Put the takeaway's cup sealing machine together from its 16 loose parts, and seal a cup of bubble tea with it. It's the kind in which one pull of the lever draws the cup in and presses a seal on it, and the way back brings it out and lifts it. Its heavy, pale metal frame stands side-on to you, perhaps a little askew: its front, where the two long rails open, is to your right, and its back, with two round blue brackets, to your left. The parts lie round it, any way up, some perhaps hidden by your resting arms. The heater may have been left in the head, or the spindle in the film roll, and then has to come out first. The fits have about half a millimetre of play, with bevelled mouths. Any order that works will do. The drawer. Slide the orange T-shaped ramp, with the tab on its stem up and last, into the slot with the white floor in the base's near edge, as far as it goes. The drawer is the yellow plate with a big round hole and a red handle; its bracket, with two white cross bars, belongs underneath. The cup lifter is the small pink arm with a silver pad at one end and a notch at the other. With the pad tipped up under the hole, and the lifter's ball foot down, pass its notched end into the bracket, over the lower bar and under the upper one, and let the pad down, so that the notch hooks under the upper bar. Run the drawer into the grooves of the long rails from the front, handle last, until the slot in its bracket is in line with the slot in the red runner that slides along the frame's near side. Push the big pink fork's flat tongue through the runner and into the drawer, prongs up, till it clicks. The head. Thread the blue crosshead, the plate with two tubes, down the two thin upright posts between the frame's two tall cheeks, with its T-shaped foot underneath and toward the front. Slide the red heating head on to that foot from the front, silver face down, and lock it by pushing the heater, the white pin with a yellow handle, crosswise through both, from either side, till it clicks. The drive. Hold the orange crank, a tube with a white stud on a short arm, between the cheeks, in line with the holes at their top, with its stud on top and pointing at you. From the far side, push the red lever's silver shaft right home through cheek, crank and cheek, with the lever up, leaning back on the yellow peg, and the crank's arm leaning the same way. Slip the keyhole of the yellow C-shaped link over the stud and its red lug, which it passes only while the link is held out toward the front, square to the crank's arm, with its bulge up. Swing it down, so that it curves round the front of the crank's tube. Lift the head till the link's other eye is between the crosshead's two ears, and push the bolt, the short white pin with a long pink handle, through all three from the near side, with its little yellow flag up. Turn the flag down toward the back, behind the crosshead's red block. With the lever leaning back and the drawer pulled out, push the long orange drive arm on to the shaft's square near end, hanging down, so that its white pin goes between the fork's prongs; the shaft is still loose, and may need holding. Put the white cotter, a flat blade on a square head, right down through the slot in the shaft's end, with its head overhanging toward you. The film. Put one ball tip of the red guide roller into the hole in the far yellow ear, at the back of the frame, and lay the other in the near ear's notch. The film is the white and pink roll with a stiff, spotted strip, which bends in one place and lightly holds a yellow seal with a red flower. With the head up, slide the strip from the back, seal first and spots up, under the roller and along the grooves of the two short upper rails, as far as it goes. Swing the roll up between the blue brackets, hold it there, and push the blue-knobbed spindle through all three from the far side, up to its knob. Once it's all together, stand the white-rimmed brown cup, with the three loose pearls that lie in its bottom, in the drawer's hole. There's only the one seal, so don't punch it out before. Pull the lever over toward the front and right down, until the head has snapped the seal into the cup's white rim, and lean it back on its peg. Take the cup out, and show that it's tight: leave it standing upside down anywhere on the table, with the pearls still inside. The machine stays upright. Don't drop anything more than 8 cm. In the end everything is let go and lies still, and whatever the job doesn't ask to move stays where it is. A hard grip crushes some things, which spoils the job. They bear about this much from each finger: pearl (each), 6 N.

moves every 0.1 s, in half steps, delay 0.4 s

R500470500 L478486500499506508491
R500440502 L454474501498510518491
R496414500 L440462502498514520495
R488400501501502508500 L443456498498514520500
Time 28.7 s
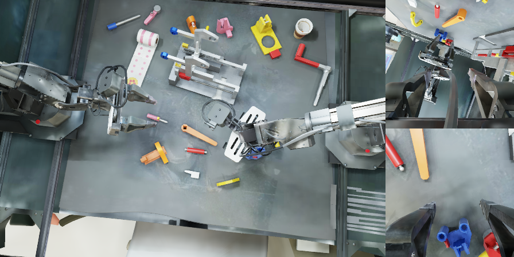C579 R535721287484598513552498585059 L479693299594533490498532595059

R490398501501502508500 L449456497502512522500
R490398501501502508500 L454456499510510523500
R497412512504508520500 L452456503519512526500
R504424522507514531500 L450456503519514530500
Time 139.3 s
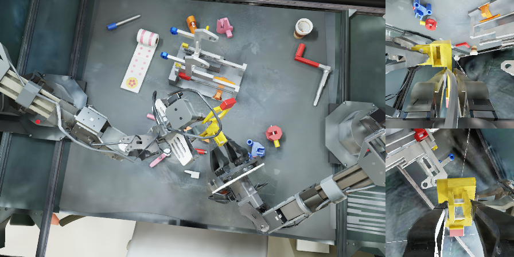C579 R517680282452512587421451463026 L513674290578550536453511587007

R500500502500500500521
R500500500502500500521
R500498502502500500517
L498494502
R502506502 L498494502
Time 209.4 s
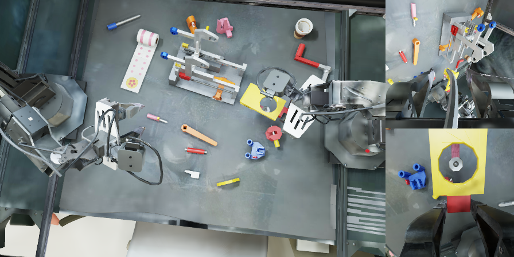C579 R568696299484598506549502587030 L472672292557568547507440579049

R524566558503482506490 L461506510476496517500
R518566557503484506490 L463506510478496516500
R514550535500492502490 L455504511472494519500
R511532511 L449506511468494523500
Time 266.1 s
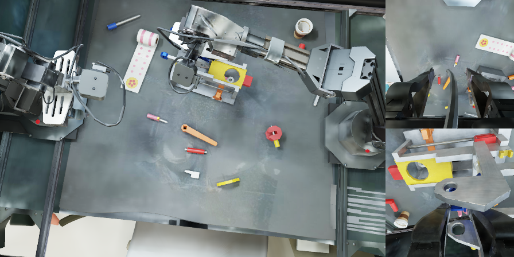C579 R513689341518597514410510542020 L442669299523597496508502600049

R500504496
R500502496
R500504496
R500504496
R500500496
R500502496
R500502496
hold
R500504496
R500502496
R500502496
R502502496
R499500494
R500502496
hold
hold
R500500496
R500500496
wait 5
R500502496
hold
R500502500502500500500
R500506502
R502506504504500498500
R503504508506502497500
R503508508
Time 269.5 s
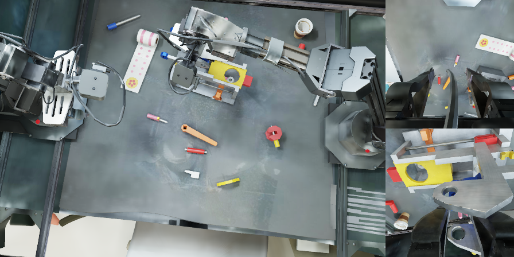C579 R514691341518597514410511543020 L442669299523597496508502600049

R503512506
R503512506
R503512506
R503510508
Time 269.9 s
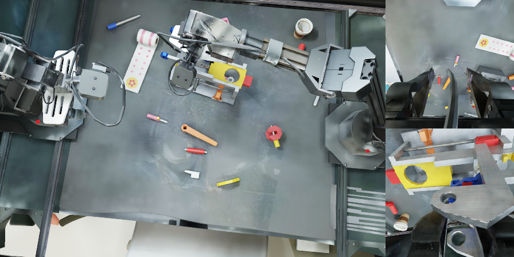C579 R514693341519597514410511543020 L442669299523597496508502600049

R503514508
R503514508
R503512506
R503512506
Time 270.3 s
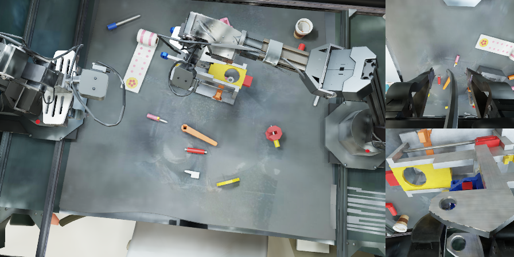C579 R514694341518597514410510543020 L442669299523597496508502600049

R503512506
R503512506
R503512506
R503512506
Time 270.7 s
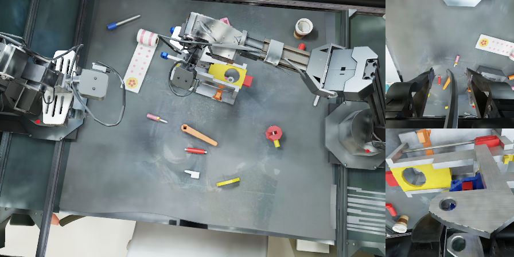C579 R514694341518597514411510544020 L442669299523597496508502600049

R503512506
R505516508
R505518508
R503518508502502496500
R505520508503504494500
R505520508503502494500
R505520506
R505520508
R505520508501502494500
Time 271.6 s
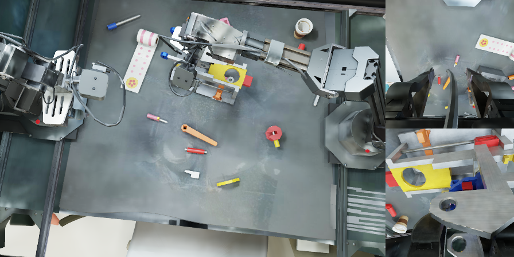C579 R514694341517597515411509544020 L442669299523597496508502600049

R505518508
R505520508
R505520508
R505520508
R503512508502502498500
R503504506500502500500
R503506506500502500514
R503504506502502500508
R503506506
R499506508
R499504510
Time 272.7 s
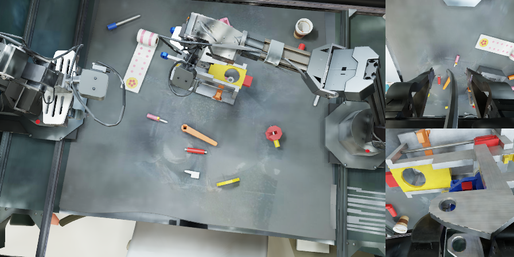C579 R514694341518597514411510545024 L442669299523597496508502600049

R499506510
R499506510
R499506510
R499506510
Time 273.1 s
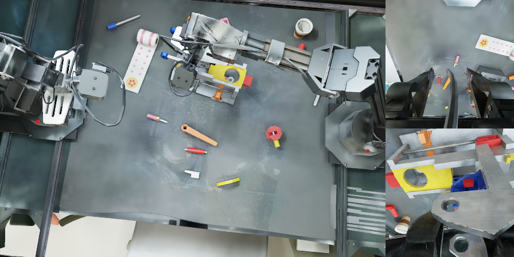C579 R514694341518597514411510545027 L442669299523597496508502600049

R499506508
R499506508
R499506506
R499506508
R499506506
R499506508 L509494529500488502492
R499506508 L518488557498474502492
R499506508 L520486562496472502495
R496494504 L523484566496468500500
R494482503 L525484568494468503500
R494478505 L522486558496474500500
R496478500 L524488560496470500506
R496474498 L528488563496468500506
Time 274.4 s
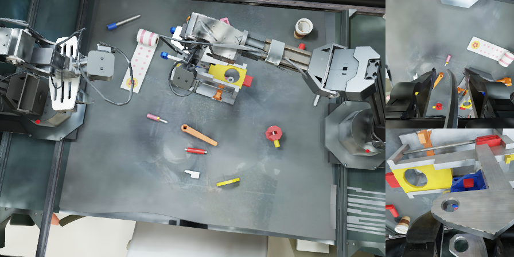C579 R514694340518597514411510545027 L445668308521598498493504600042

R496480498 L524490554496474500500
R520482482498506500521 L523492550496476500500
R545480467498514504521 L525494550496476500500
R556472460499518508512 L527496554498472500500
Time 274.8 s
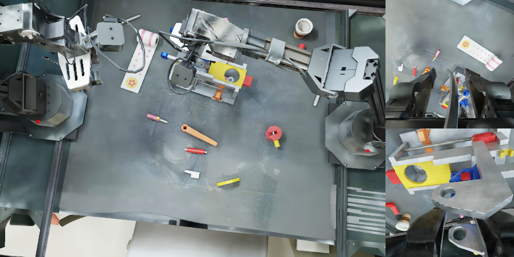C579 R514689341517597515412509546027 L450667319520598499474506596046

R562464458499518510500 L527496554498470500500
R566470455499518510500 L529498551498472500500
R568472455499520508500 L527500554496472500500
R545482469499514506500 L518496536498480498500
